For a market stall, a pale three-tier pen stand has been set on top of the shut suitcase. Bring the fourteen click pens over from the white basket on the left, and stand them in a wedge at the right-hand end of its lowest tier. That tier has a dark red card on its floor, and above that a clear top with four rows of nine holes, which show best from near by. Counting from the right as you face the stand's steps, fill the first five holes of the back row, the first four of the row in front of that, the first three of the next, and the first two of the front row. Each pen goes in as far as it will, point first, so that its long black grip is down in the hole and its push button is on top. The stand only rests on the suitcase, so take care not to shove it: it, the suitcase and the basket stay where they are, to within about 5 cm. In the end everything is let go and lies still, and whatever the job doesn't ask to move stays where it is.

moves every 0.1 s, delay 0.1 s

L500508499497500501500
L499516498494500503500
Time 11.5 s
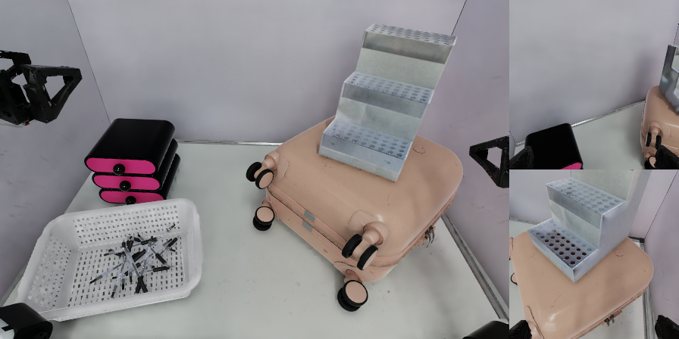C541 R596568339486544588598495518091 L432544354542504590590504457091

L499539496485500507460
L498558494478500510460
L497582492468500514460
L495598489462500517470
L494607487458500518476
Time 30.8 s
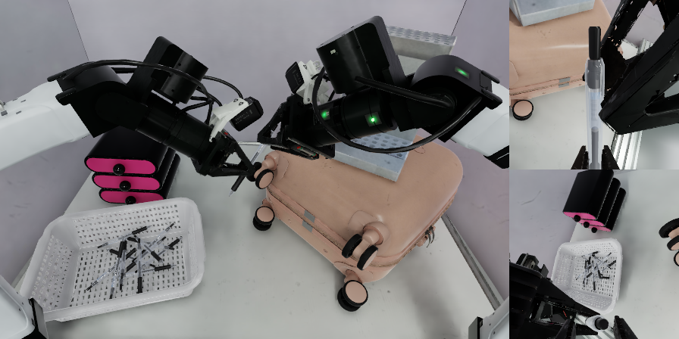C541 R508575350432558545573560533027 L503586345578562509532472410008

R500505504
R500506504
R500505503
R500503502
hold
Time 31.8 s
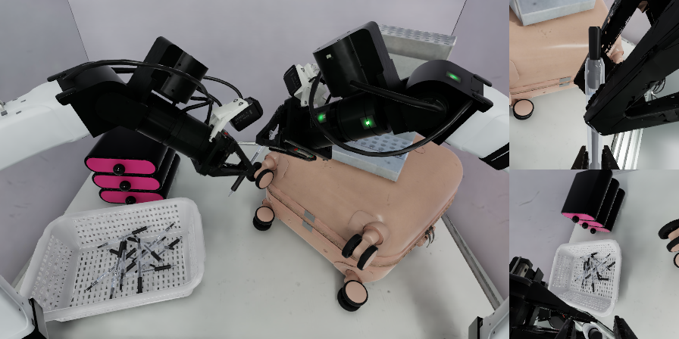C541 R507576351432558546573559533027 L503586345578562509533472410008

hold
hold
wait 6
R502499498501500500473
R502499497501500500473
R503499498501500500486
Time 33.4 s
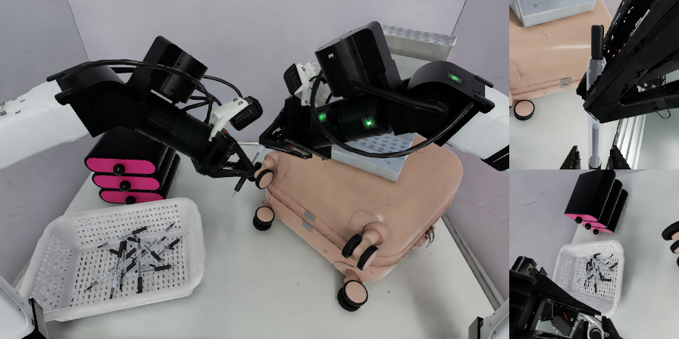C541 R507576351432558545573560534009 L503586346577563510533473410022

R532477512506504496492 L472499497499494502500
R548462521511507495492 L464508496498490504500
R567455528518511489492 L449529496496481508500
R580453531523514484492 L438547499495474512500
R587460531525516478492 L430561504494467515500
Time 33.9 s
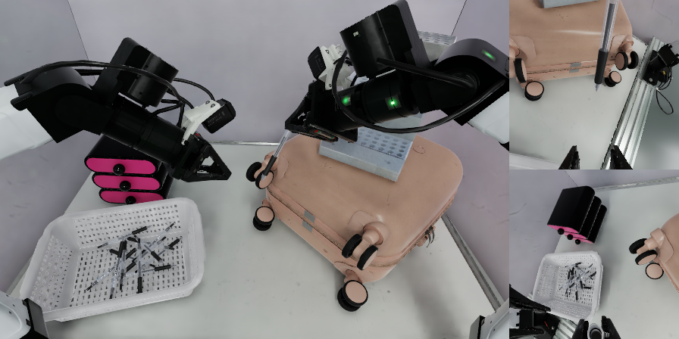C541 R521570359441559556581549533009 L490588344573566516544472415022

R590469532524517474492 L427563508495464515500
R586480533520517472492 L426564510496461515500
R582487533517516472492 L424564511497460515500
R571492534513512476492 L425563510499461514500
R561496535510509480492 L424563510500461514500
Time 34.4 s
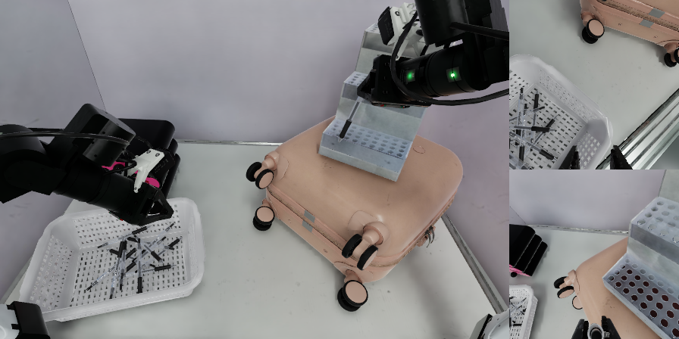C541 R553561372473555579596516522009 L461612343548580537579478443022

R546500536507505486492 L428559510501463514500
R531501538505502492492 L433554510502466513500
R514500534504498497492 L443545510503471512500
R501500531504496501492 L449539509504475511500
R491502527502494502492 L460530509504480509500
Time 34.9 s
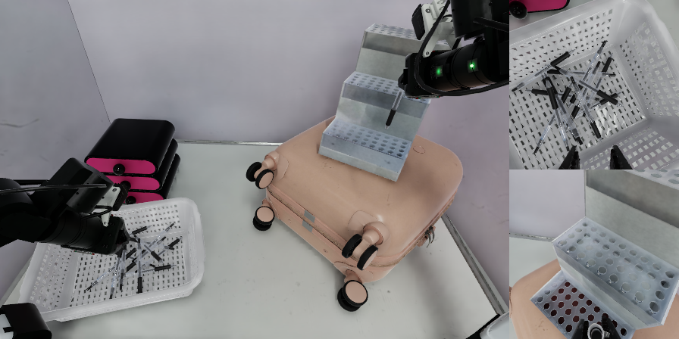C541 R574562383491554584599497512009 L434634344517586549598492481022

R488503524502495503492 L467525508504484508500
R488502518501496503492 L477517507504489506500
R489498513502496504492 L484512506503492505500
R490497509502497504492 L490507506503495504500
R491496509502497504492 L494505505502497503500
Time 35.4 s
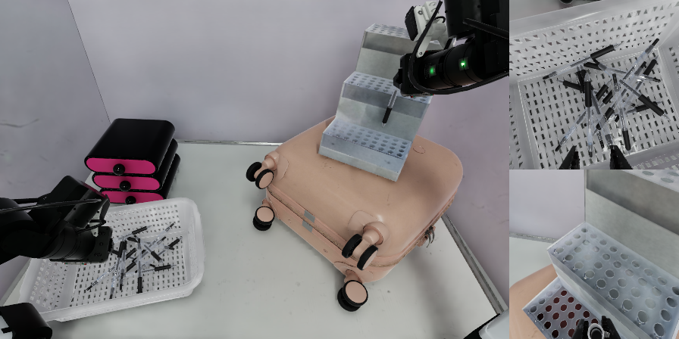C541 R574564388490554584599496515009 L424641345504585553600498496022

R491497508502498504492 L495506504501498503500
R491497508502498503492 L495506503500498503500
R493497507502498503492 L495506502500498503500
R494499506 L495506502500498504500
R497498503 L496506502500499503500
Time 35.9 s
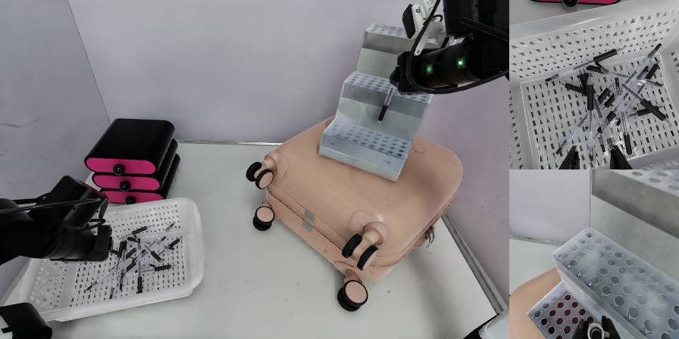C541 R572564390486552584599498517009 L424641346502584554600498498022

R499498501 L497504502
L499502501
hold
hold
hold
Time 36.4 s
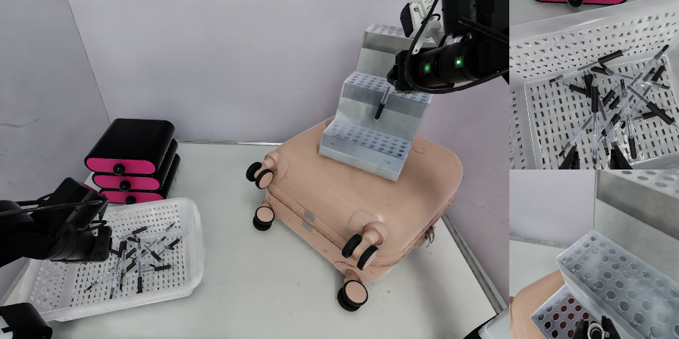C541 R571563390485552584598499518009 L423642347500584555600500499022

hold
R501500501 L507503496496497500507
R501500502499501500492 L513506493492495500507
R500504503498500500492 L525514487487489502505
R500507505 L533516483484484504500
R500513503 L534522485487479506500
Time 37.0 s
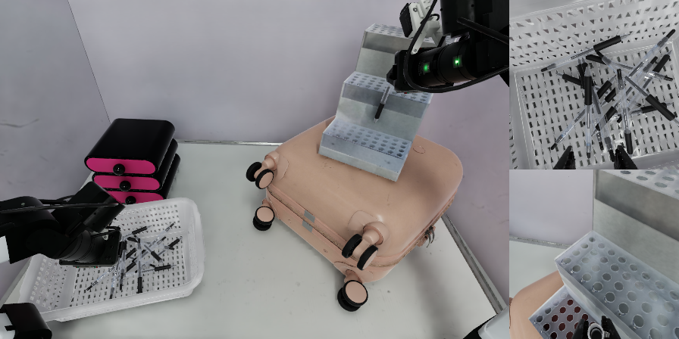C541 R572564391486552584599499517009 L429648344495590544600504503029

R500517502 L529530487490475509500
R499523501 L517533491495476508500
R499520498 L512530496499480507500
R501511497503500502492 L506522503503485503500
R502506496504500502492 L504516507504490501500
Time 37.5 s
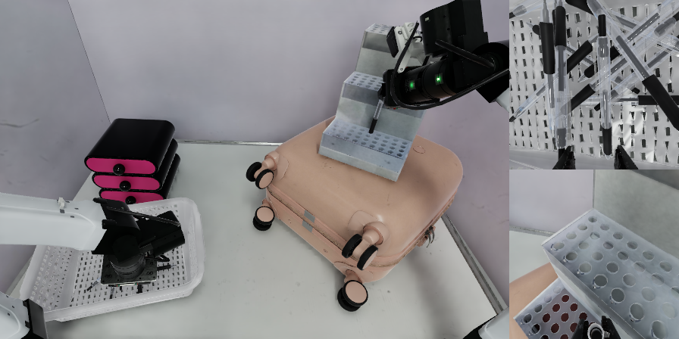C541 R571575393487557581598498517009 L436662339475592529596520521029

R502506496504500502492 L502510508504495499500
R502509497503500502492 L499508506503497500500
R501509499501500501492 L495508504
R501508500499500501492 L493509502
R501504501498500501492 L491509501
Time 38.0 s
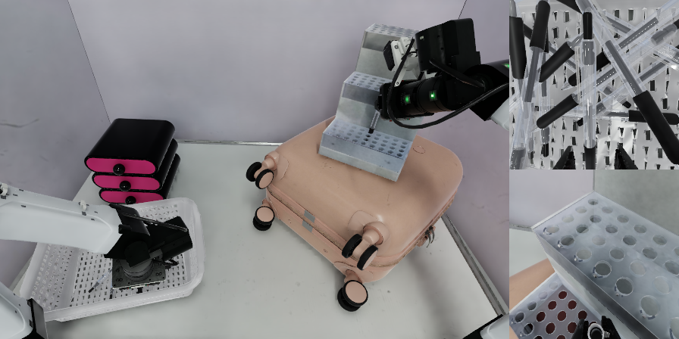C541 R571580393486556581598499517009 L438666342475592532595516527029

R501506502495500500492 L492508501
R500506503495501500492 L493506501
R500505503494501499492 L493504500
R501504500496501499492 L493503499499501503500
R502501499 L493501498498501503500
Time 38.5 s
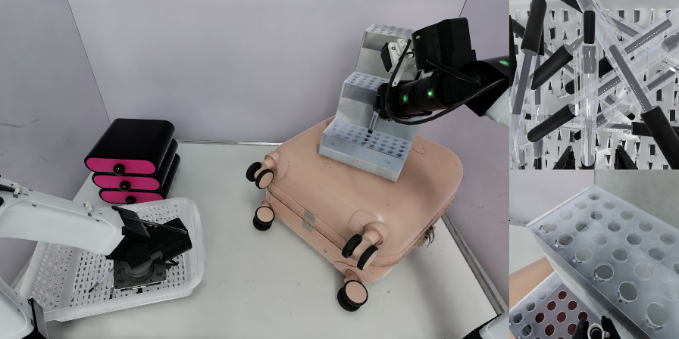C541 R571582394486560579598500518009 L438669343476591532595515529029

R502501498 L493501498498501504500
R502501499 L493500497498501504500
R502501498 L493500497498501504500
R502500499 L494499497498501503500
L495499498499501502500
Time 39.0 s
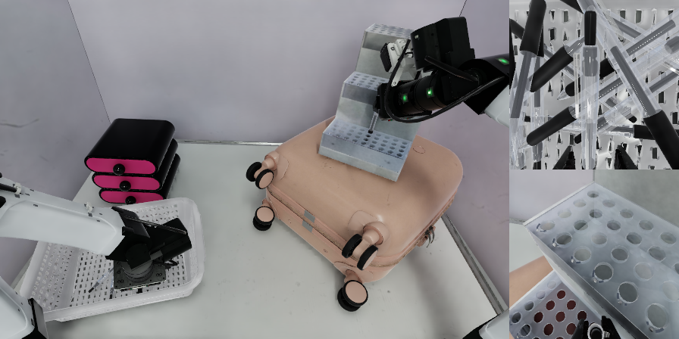C541 R571582394486561578598500518009 L437670343475591532595516528029

L496499498
L496499498
L497500498
L498500499
hold
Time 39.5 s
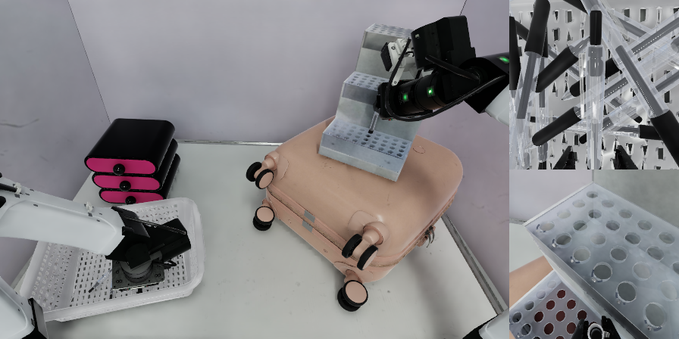C541 R571582394486561578598500517009 L436670343474591532595518527029

hold
hold
hold
R501501499500500500514 L501499500500500500471
R501501499500500500507 L501499500500500500471
R501501499500500500506 L501499500500500500485
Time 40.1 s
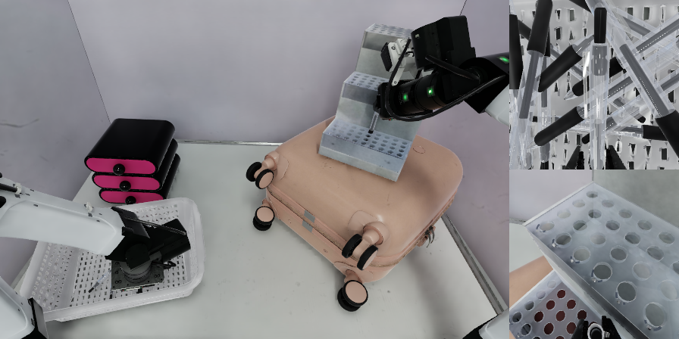C541 R571582394486561578599500517018 L436670342473591531594518527008

R500500500 L501499501500500500493
L501499501500500499493
L502499501500500499493
L502499501
R499498497 L502499501
R500496495 L502499501
R501491488 L503493500
R502486481 L503487499
R501481475501499501500 L506472496
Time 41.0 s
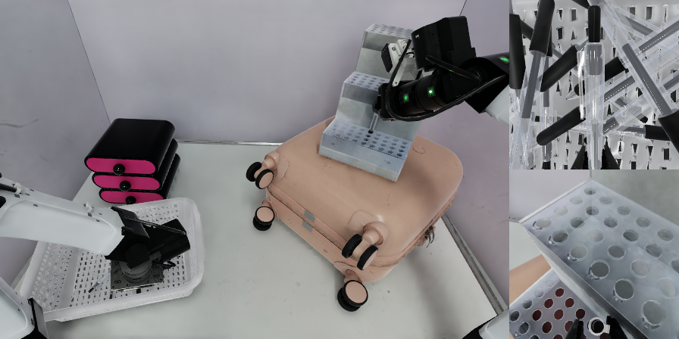C541 R572582394487562577599500517016 L435669342473591531594519527008

R500476472501500503500 L509460495
R487475468501497507500 L510450493
R475478466500495511500 L508447489
R460484461498493516523 L510443486498499501493
R449486458495491520523 L514440486496500502493
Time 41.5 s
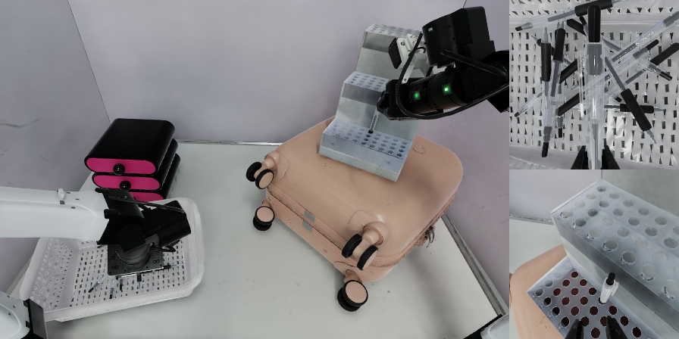C541 R567577384481561577598506520023 L440651342477591534595515526008

R441487455493489523516 L529433488493508495493
R439489453490488523500 L541428490489516489493
R439488453488489523500 L553430492487531481493
R439486452487489524500 L561433492487543475493
R439485453487490522500 L566443494492554472493
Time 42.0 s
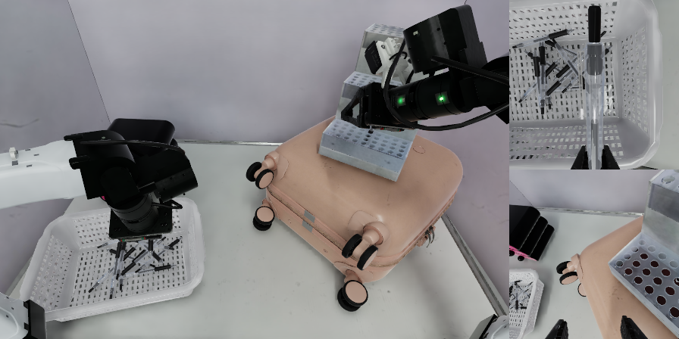C541 R547574370458561568591529530038 L455624343496594534599500510008

R439489455485490520500 L571447496498560469493
R442492460486491517500 L577447499509564466493
R446494464486492514500 L584442502517565462493
R454497469487494511500 L583441504524561461493
R460495472489495509500 L579438505528555462493
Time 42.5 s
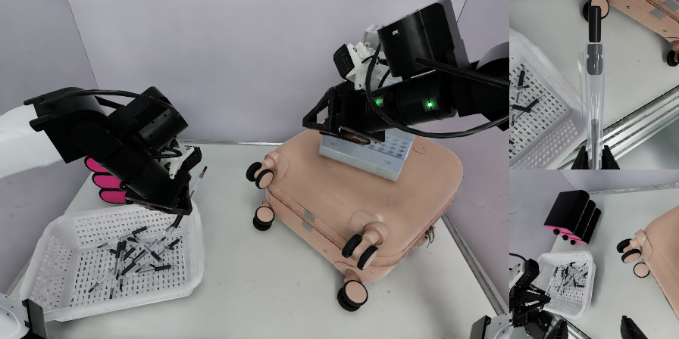C541 R526570354439558554579551534038 L475608343542588521582473450008

R468496477492496506500 L570443505527545466493
R474497481494497504500 L562447504525537471493
R477502489496498502500 L550456504518527477493
R478507497 L541465503513519482493
R479512504 L530474501508513487493
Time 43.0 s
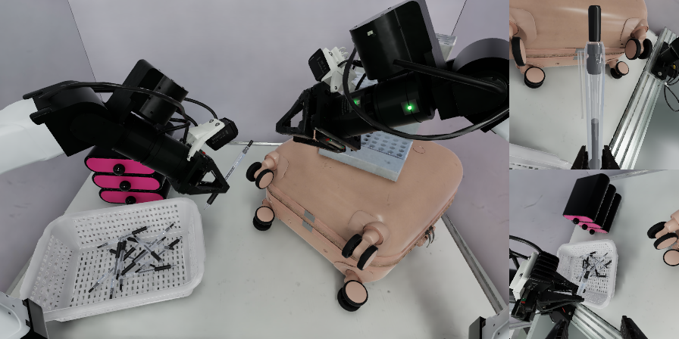C541 R515569348433558546574559533038 L493594344571569514544472415008

R478512508 L523479500505509489493
R478510509 L519481499503508490493
R478509509 L518483499502507490493
R481508507 L518484499502506491493
R484509506 L518484499502506491493
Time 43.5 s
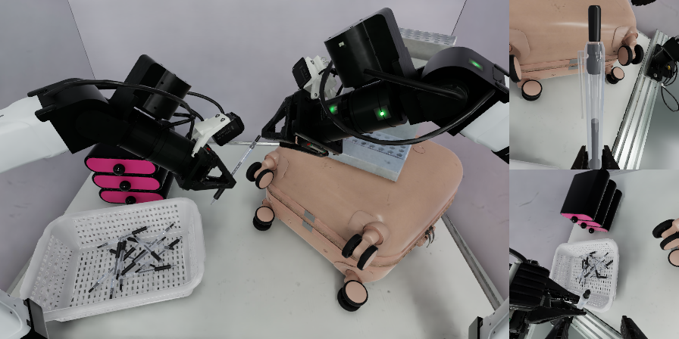C541 R509573351433559546574559532038 L495592344574566513539474412008

R487508504 L516486500502505492493
R490507502 L511489500501504493493
R491506501 L506493500501502496493
R492506501 L503496500
R493507501
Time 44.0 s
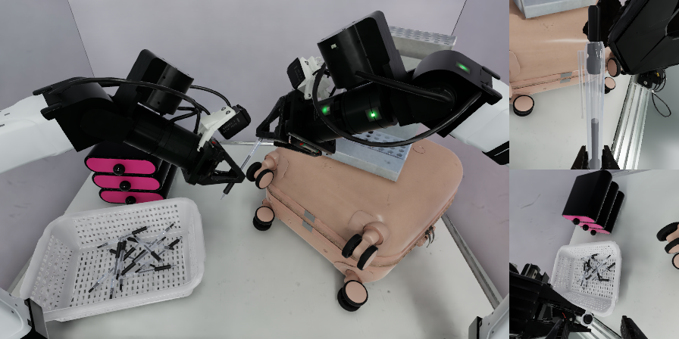C541 R508574352433558546574560532038 L499588344580560510533472410008

R493507500
R493506500 L499502501
R495504499 L499502501
R496501499 L499502501
R499499499 L499502501
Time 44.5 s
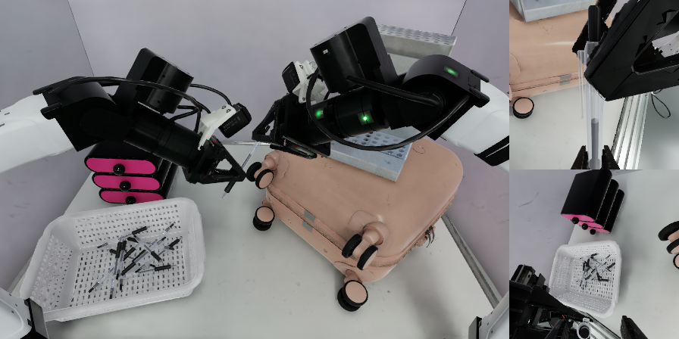C541 R506576352433559546574559532038 L500588344580559510532472410008

R500498499 L498502500
L498502500
L498501500
L498502500
L498502500
L498502500
L498502500
L498502500
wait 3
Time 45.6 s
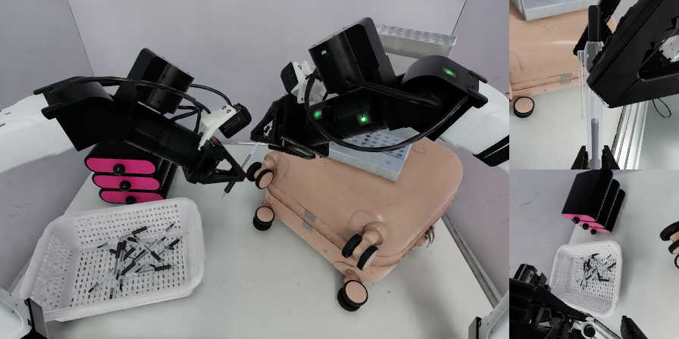C541 R506576352433558546574559533038 L500588344579560511533472410008

hold
hold
R500498499500500501462
R499498499500500501462
R499498499500500501478
R502501500500500499491
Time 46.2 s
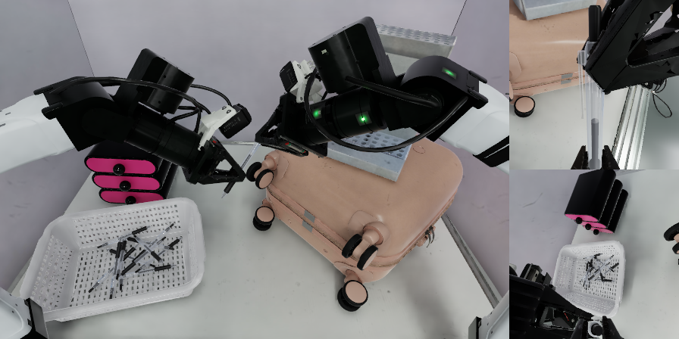C541 R505575352432557545573561533010 L500589345579560511533473410008

R502501500500500499491
R502500500501500499491
R502500500 L498498499500500500516
R502501500 L495496498500500500516
R507496502 L489494498499499500514
R511492503 L483490497
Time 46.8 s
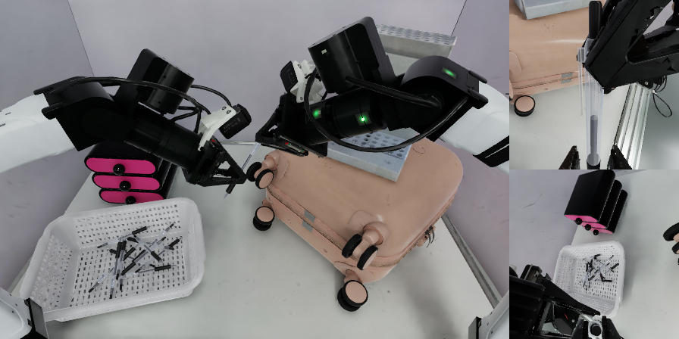C541 R505575352432557546573561532009 L499589344579561511533473410022

R531483511505502496492 L472498497499494502500
R548471517510504494492 L463508497497489504500
R571461526517509490492 L450529498495481509500
R587455529523512486492 L440546501493473512500
R596459528525514480492 L431558506492466515500
